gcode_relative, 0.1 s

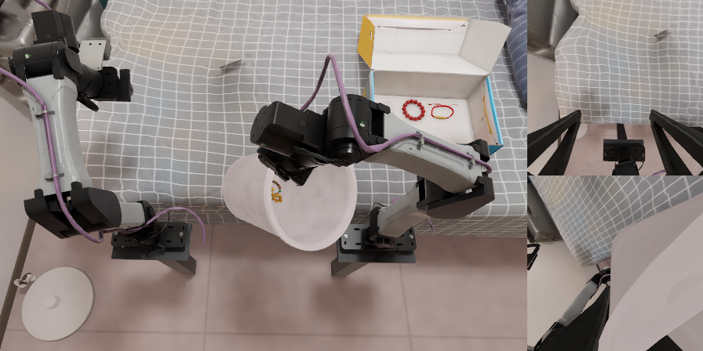R 76 -10 866, 27 42 -87, -44 -75 -50, 10. L 270 357 827, 46 1 -89, 2 -100 0, 90. Camera -212 -4 1470, 39 1 -92, 1 -100 0

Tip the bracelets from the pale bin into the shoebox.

T1 G91 G1 X10.4 Y-9.1 Z12.1 A1.6 B-2.3 C-2.0 S0.0
